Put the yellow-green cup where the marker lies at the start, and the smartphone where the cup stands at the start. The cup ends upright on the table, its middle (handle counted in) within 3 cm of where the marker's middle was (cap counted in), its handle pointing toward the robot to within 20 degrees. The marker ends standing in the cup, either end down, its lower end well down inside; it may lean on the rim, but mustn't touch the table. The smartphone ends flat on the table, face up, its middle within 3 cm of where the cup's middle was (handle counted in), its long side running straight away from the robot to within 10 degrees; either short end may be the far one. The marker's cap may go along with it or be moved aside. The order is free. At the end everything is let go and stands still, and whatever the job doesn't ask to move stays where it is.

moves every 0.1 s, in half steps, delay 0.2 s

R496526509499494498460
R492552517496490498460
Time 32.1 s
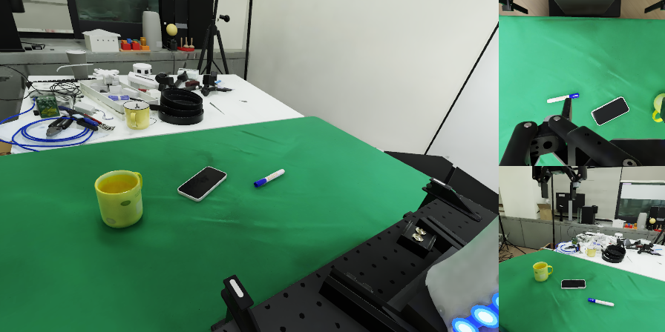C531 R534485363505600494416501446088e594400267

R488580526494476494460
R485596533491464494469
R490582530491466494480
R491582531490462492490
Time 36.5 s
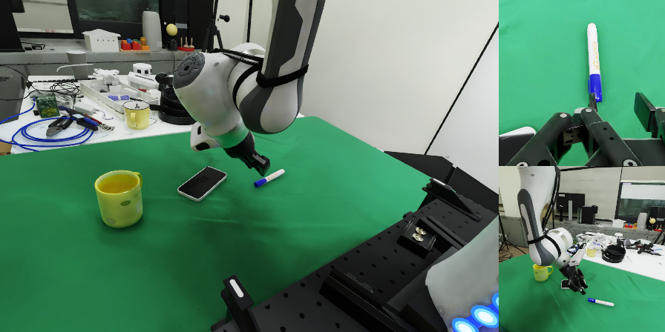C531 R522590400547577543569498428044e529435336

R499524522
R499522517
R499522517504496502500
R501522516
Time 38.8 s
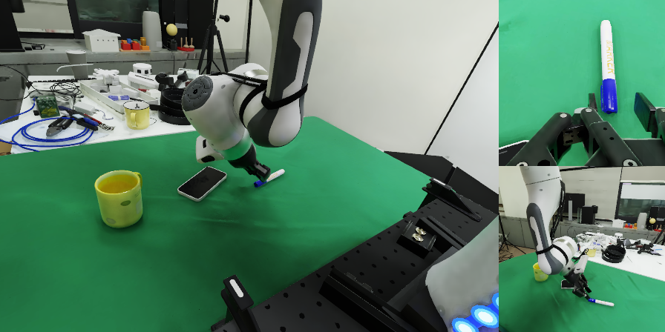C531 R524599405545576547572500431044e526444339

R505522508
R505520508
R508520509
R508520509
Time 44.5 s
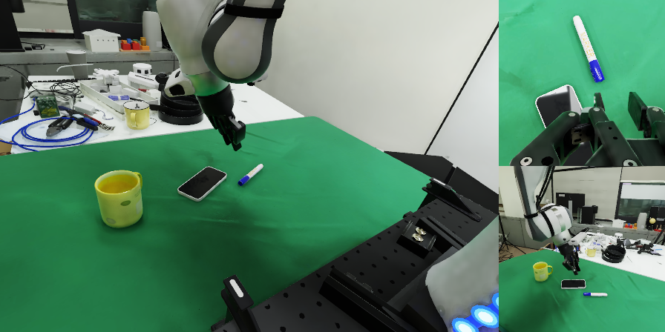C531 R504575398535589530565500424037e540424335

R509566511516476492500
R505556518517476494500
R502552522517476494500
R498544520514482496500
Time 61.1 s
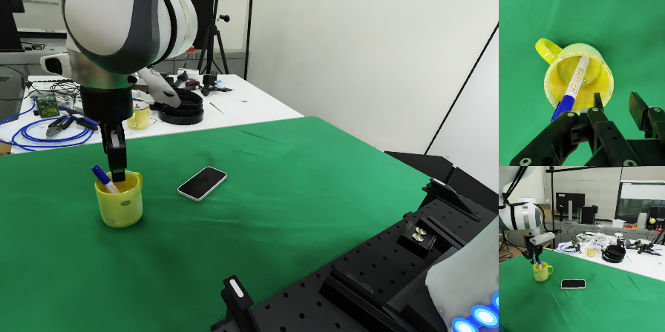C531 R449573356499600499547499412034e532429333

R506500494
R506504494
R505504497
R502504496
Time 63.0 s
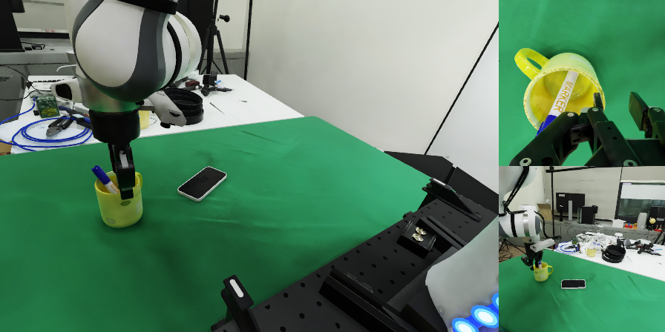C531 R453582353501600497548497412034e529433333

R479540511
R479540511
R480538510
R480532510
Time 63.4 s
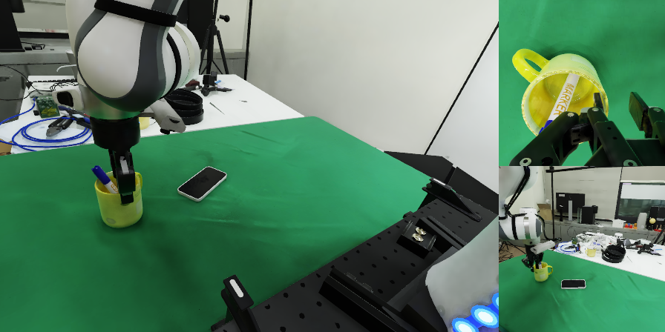C531 R452585354501600497548497413034e528435334

R480526510
R480522510
R480520510
R484518508
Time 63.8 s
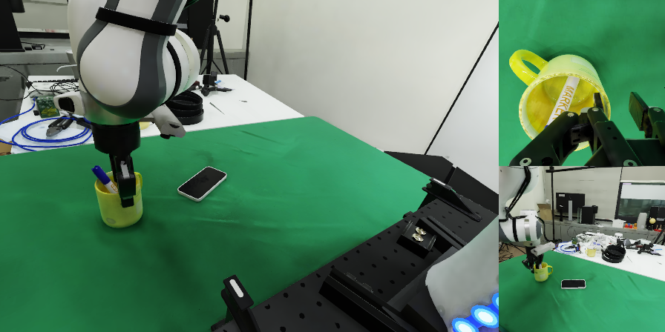C531 R452587354501600497549497413034e527437334

R489514505
R494508502
hold
hold
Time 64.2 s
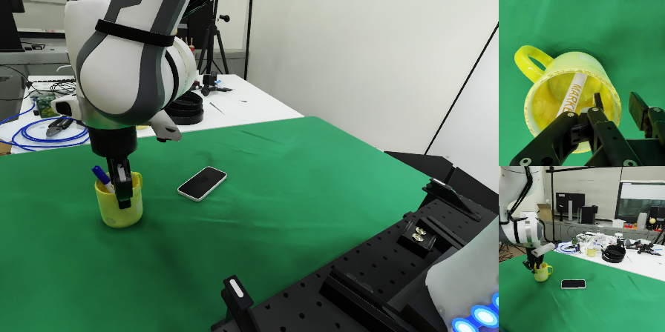C531 R450590355500600498549499413034e526439335

R503494501
R503494501
R504496500
R504496500
R504496500
R504496500
R504496500
R503496498
R503496498
R503496498
R503496498
R503496498
R503496498
R505498497
R505498497
R503500498
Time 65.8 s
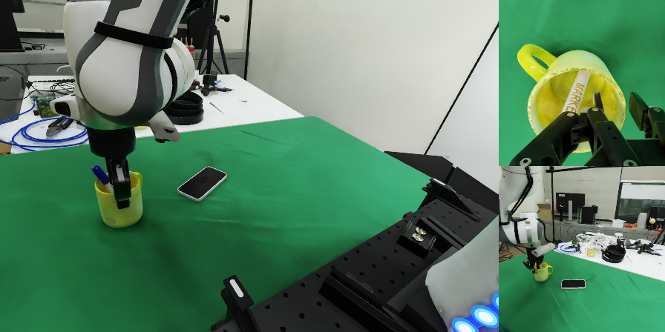C531 R449590355500600499548499412034e525440335

hold
hold
hold
R500500500500500500466
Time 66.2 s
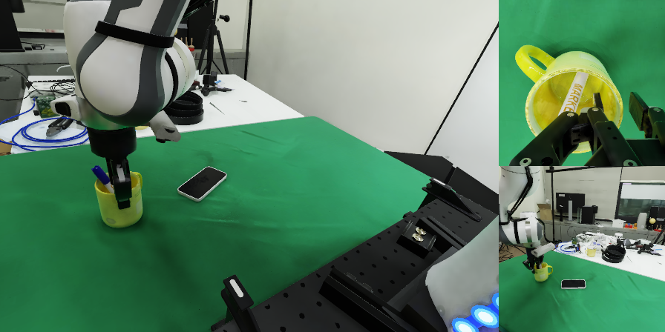C531 R450590355500600499548499413034e525439335

R500500500500500500466
R500500500500500500469
R500500500500500500479
R500500500500500500490
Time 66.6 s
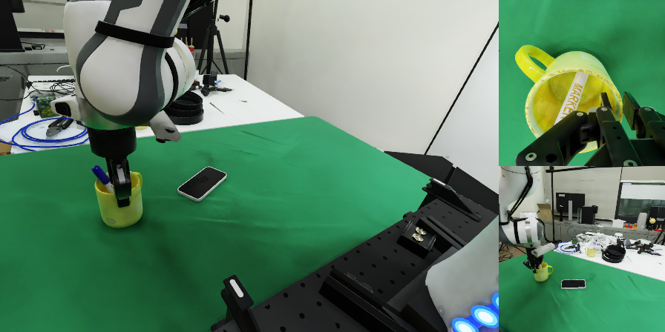C531 R450590355500600499548499413016e525439335

R502502499500500500491
R501502502500500500491
R501502502500500500491
R500502500
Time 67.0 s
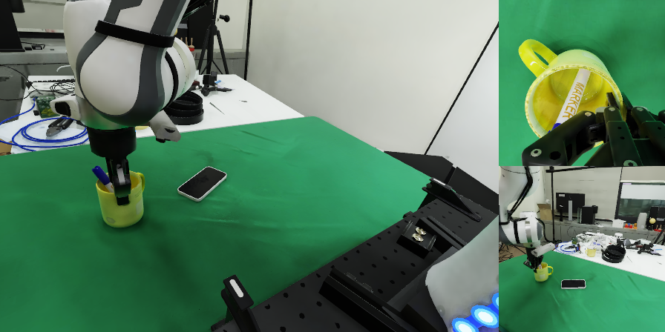C531 R450590355500600499548499413009e526439335

R501502502
R501502502
R500502500
R504474502500502500491
R508448505
R525436517500520500491
R540430529500534500491
R551440536500546500491
R558456536500552500491
R556470536500554500491
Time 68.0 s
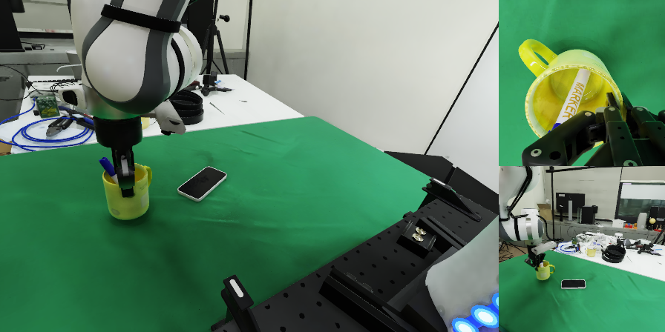C531 R453585358500600499540499408009e528435334

R550478535499554503491
R544482536499554503491
R541482538500556504491
R540482541500556504491
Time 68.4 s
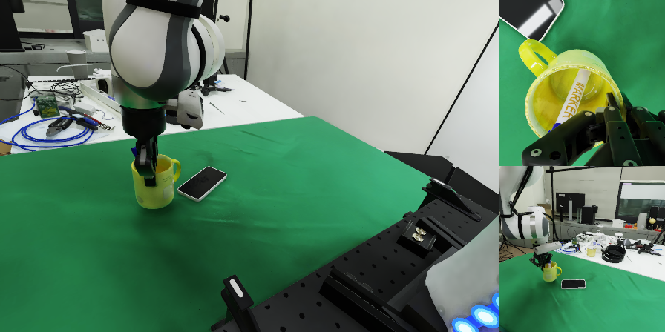C531 R463583364502600499514499401009e532430334

R538480542502556506491
R539480544502554506491
R540480545502554506491
R540480545500554504491
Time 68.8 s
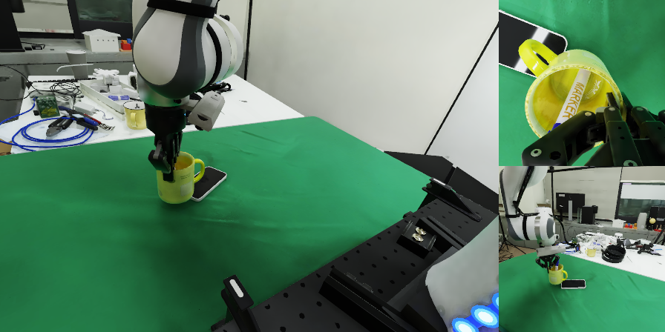C531 R471583370502600499486499401009e534429334

R540480548500554504491
R540480548500554504491
R539482551500556504491
R541482550502556506491
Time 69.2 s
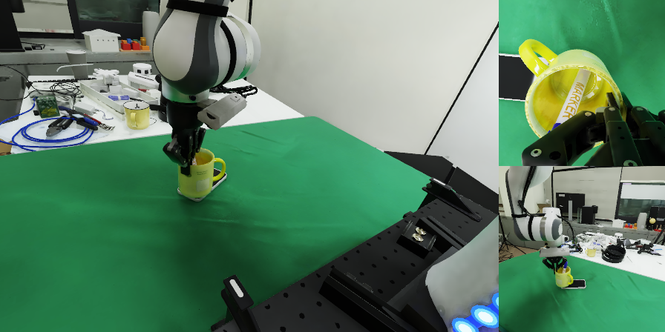C531 R479582378501600499460500408009e536428335

R540484553502554506491
R542484552500554504491
R543484553500554504491
R542484556500554504491
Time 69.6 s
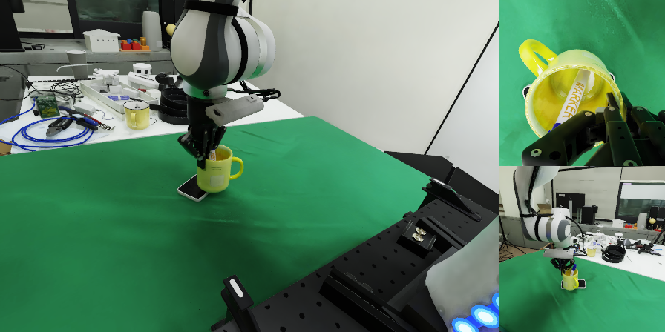C531 R487582386501600500436500423009e538427337

R542484556500554504491
R543486558502554503491
R543486558502554503491
R543486560500554504491
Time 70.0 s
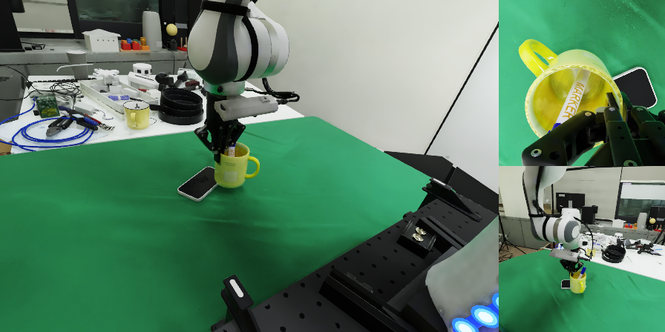C531 R496582394501600500417500444009e540427339

R541486562500554504491
R543488565500554504491
R543488568500554504491
R544492569500554504491
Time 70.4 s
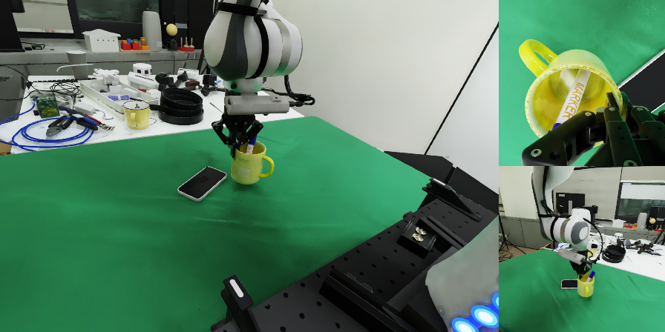C531 R506582402501600500405501469009e543427340

R544494569499554503491
R523498552498538504491
R520506547497534502491
R515512543497530502491
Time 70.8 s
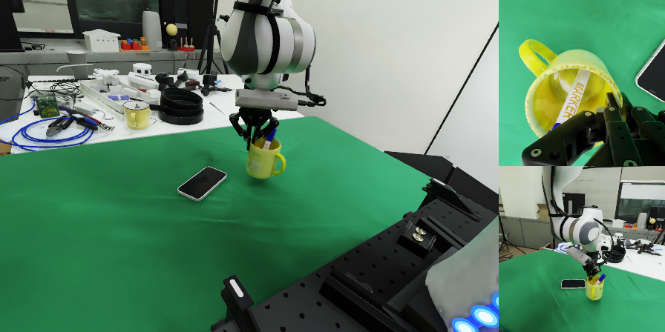C531 R516580411500600502400501495009e545427342

R515516543497530502491
R509516537497524502491
R504520533495518503491
R498524527495512503491
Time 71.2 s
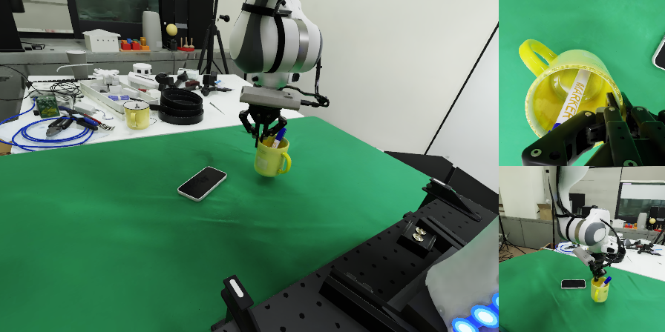C531 R521580415501600503401500511009e546428344

R494524525495508503491
R491526523497508502491
R491524523497506502491
R489524521498506504491
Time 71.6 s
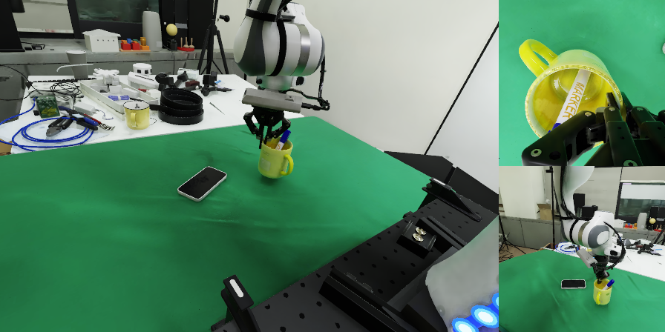C531 R524583418501600502401500517009e546430346

R491522523498506504491
R491520523498506504491
R488516522
R484512520
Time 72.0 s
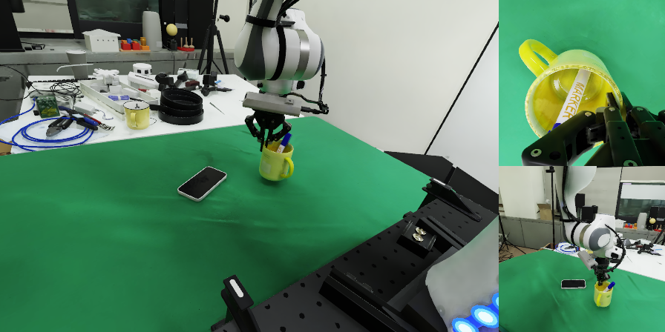C531 R526585418501600501402501520009e546432347

R480508517
R479506516
R481506512
R487506506
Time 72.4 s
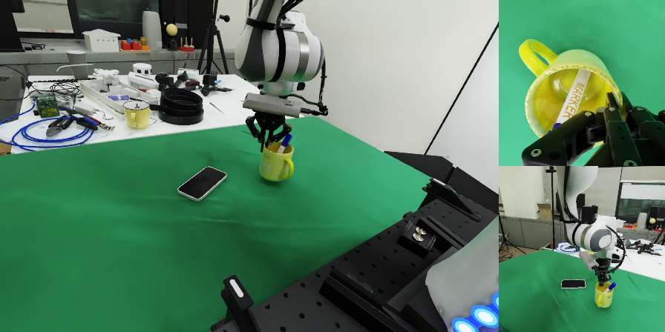C531 R526586420501600502402500521009e546433348

R491504501
R496502498
hold
R502498496
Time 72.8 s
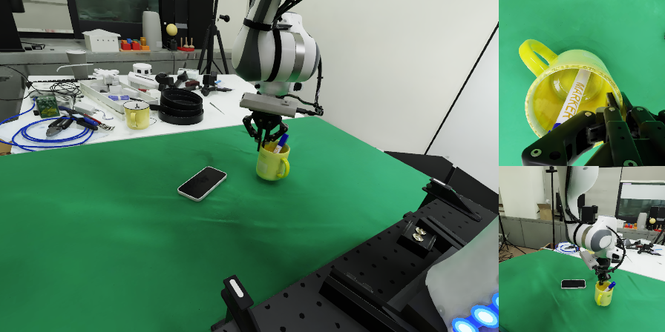C531 R524587421500600501402499522009e546434349

R502498496
R501498497
hold
R502506496500490500491
R501514494500482500491
R503518493500484500491
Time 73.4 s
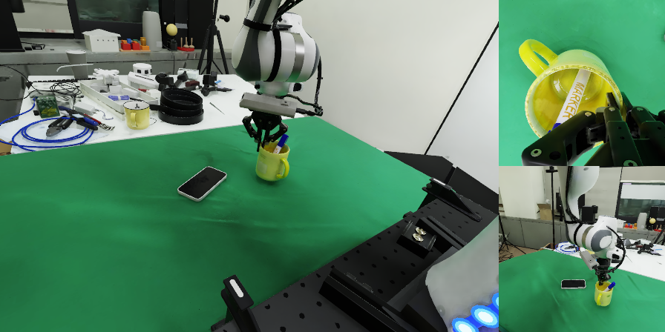C531 R523587421499600501402499522009e546435349

R505518497502488499491
R504516500502492499491
R504514502503494498491
R502510506504494500521
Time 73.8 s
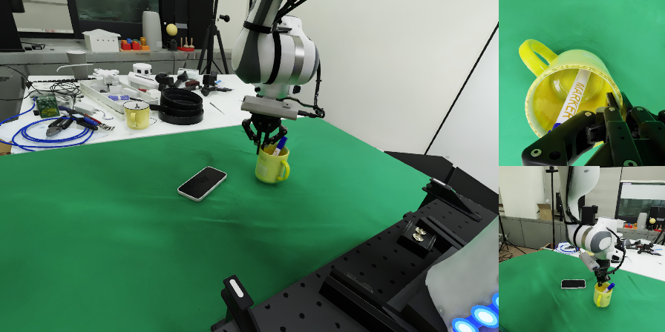C531 R523589420499600499401499517009e546435350

R503508508504494500521
R502506511504494500521
R503506508504496500511
R503508505
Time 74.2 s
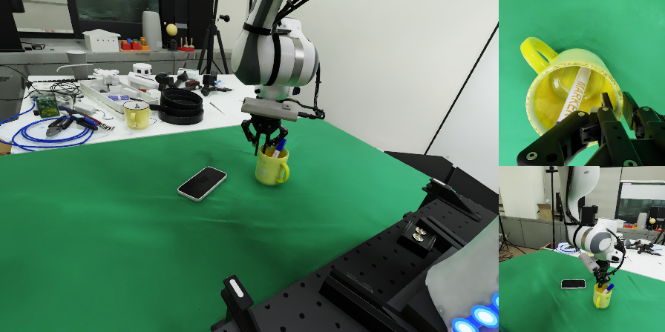C531 R523589419499600499401499516023e546436350

R504510502
R504510502
R504510502
R504508500
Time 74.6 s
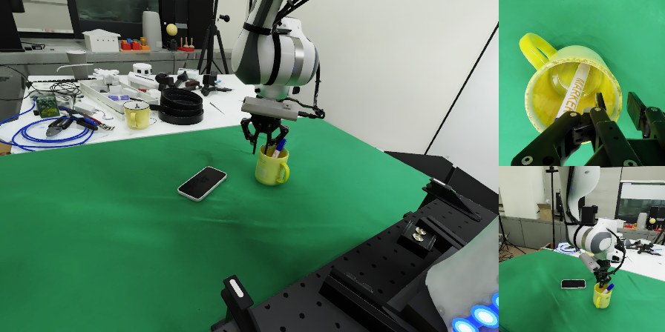C531 R523589420499600500401499515030e546436350

R503504498
hold
hold
R499468498
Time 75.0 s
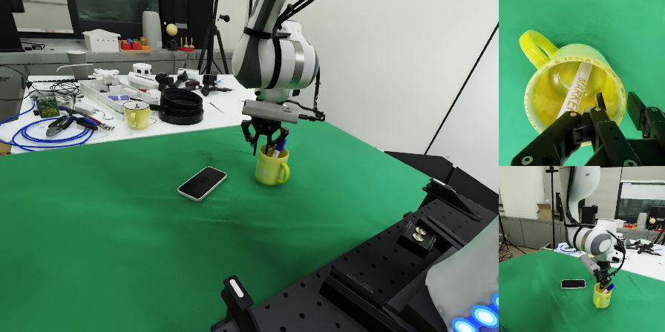C531 R524591421499600501401499514030e546436351

R501440497
R494396494500504500540
R490360485497506499540
R470388464496512498540
R450430447495520496540
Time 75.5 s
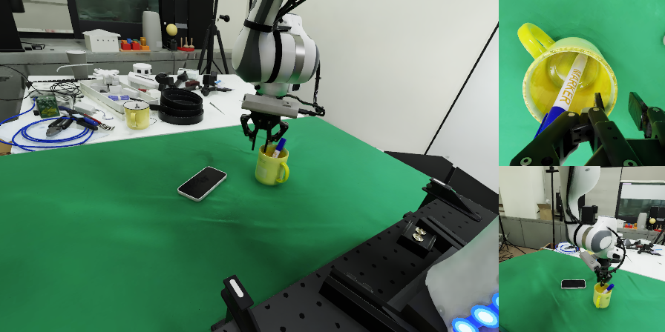C531 R522585423498600502401498513038e547434349

R435476435495522496536
R431516432494524494526
R433536438497524495517
R436546451497526495507
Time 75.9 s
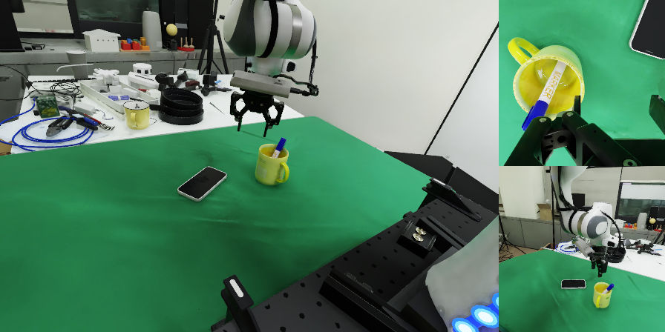C531 R513575418497600502402497519076e546427343

R456536471500522496500
R454540479501522497500
R445542485502524499500
R433550483502526499500
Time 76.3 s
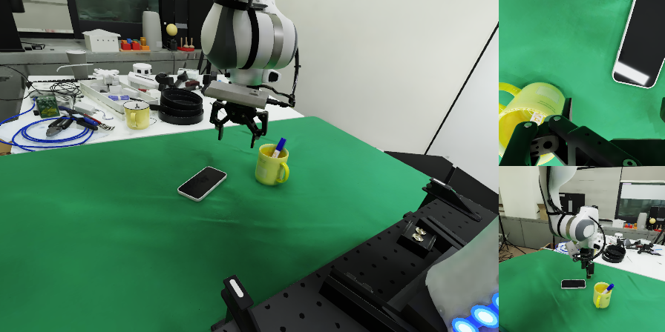C531 R504581409499600500403499526088e540429340

R443540489502522499500
R440548488502522499500
R444552490502522499500
R447552491502522499500
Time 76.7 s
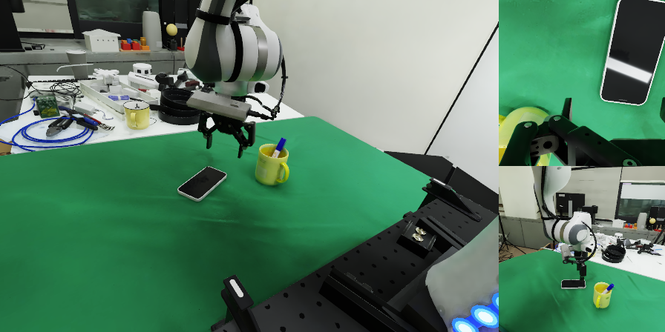C531 R497587405499600500406499534088e534434340

R451550493503520498500
R460538497503518498500
R468534501502514499500
R478530507502512499500
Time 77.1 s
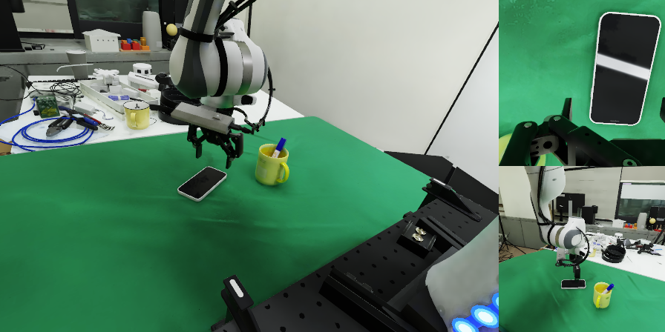C531 R490593402499600500408499540088e530439340

R482528509502512499500
R484526508502510499500
R484524505502510499500
R482522505502510499500
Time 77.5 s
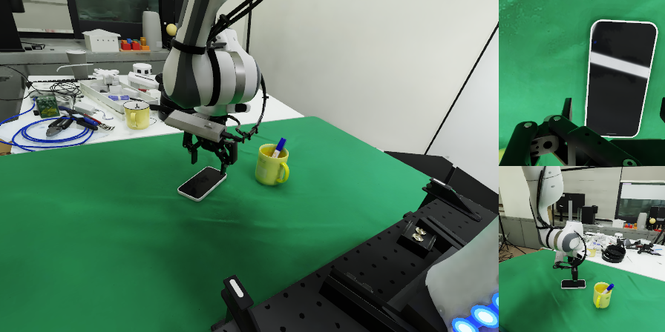C531 R488598401499600500409499542088e527443340

R481522503502510499500
R481522503502510499500
R483516503502508499500
R486510504502508499500
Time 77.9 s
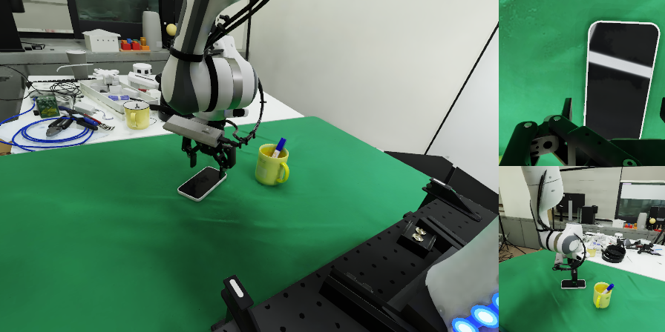C531 R487600401499600500410499543088e526446340

R489506505502508499500
R489502505502508499500
R489502505502508499500
R490502504502508499500
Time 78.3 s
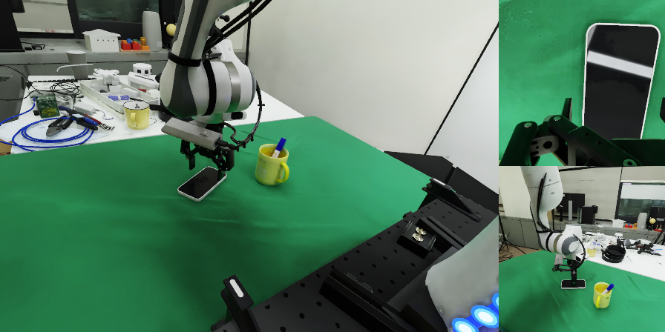C531 R486602401500600500410500543088e525447340

R493502504502506499500
R498502504
hold
hold
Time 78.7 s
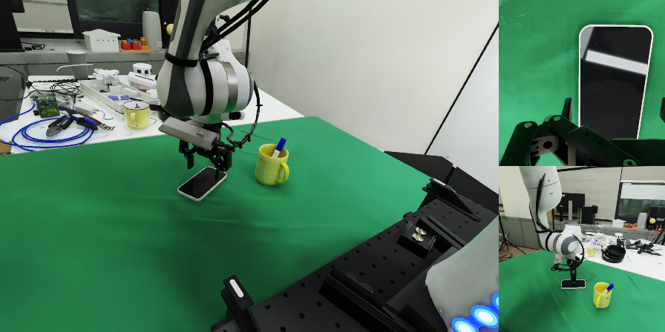C531 R485602401499600501411499545088e524448340

hold
hold
hold
hold
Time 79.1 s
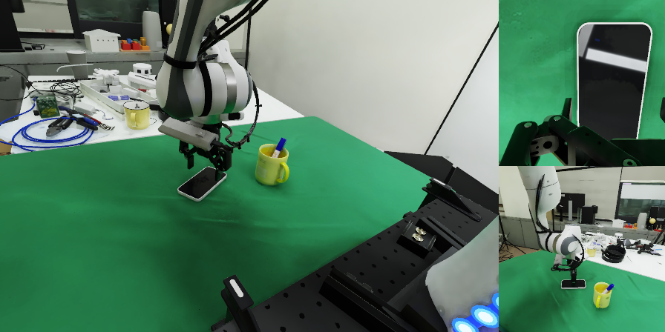C531 R485602402500600502411499546088e524449339

hold
R500510496
R500520496
R500526496
R498522497
R496522498
R493520497
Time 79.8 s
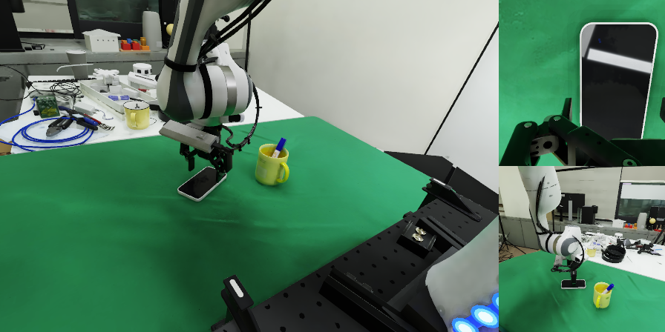C531 R486604401501600501411500546088e523450339

R492520498
R492522498
R492522498
R490518499
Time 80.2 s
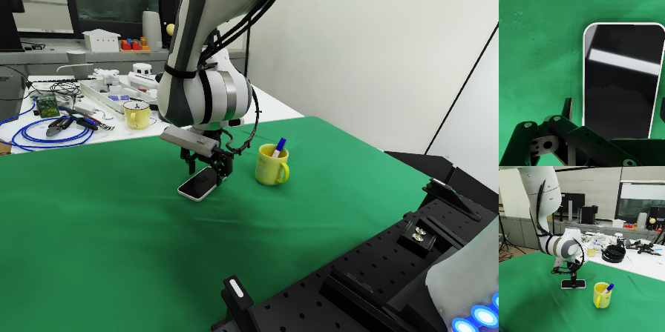C531 R486607401501600501411501546088e523452340

R490512499
R490506499
R490504499
R490502499
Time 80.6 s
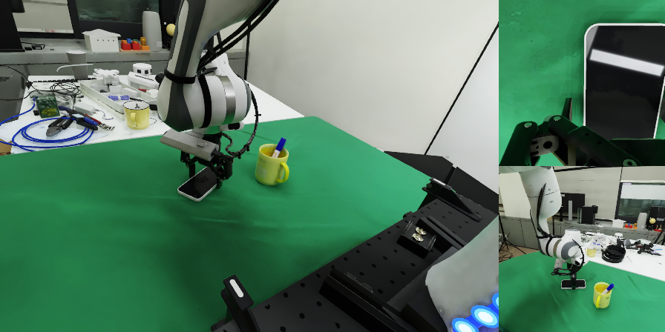C531 R487609401502600500411501546088e522453340

R490502499
R491502501
R496502500
hold
hold
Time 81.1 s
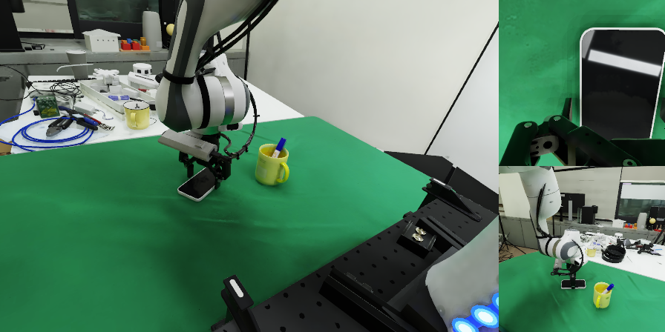C531 R485609400501600501411500546088e522454340

hold
hold
hold
hold
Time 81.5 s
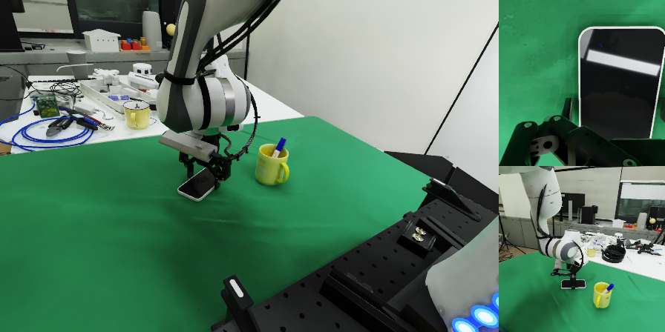C531 R485609401500600501411499546088e523454341

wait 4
R503498501500500500460
R503500501500500500460
R503500501500500500460
R502500499500500500460
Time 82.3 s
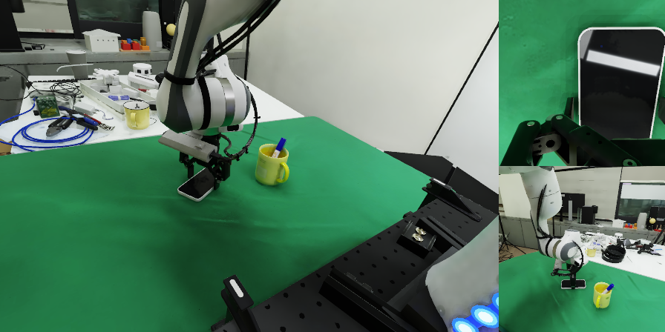C531 R485609401500600501411499547080e523454341

R502500499500500500460
R502500499500500500460
hold
hold
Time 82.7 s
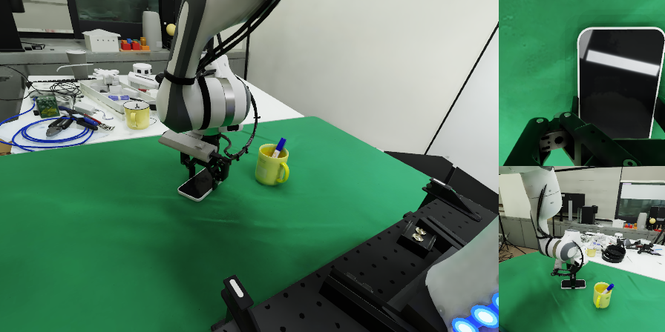C531 R485609401500600501411499546075e523454341

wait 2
R499474498500496500490
R497448495500492500490
R477438479500478500490
R461430461500466500490
R445442443499456498490
R438458428498450497490
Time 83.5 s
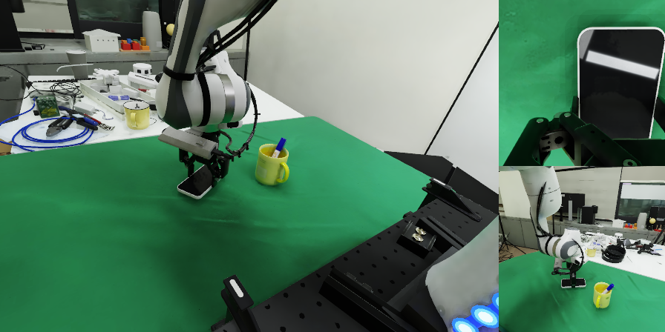C531 R483606401499600502409498541075e523452340

R436472425498448497490
R440480427500446496490
R440484431500446496490
R441482436500448496490
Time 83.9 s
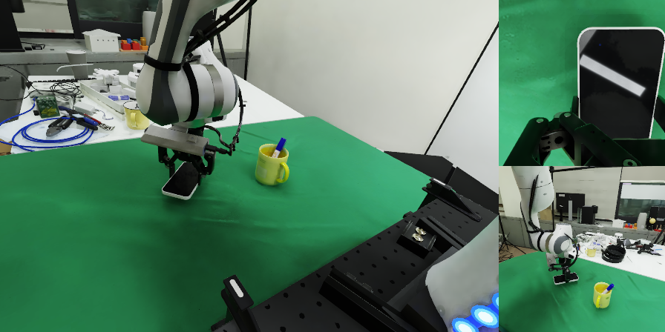C531 R473602392497600501402497518075e521448336

R438482440500448496490
R436480443501448497490
R433482446501446497490
R434484447501448497490
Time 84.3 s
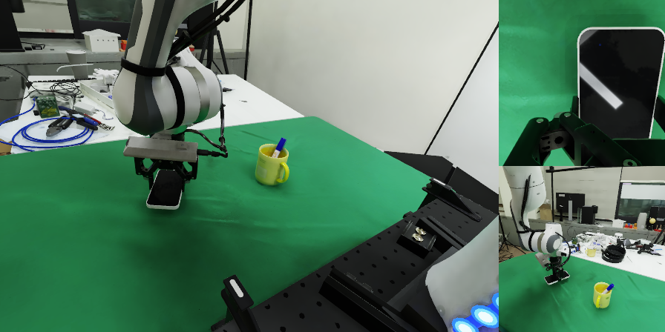C531 R464602381498600500400498491075e519448333

R452486464501462494490
R457492470501466494490
R461498475501468494490
R462504477501470494490
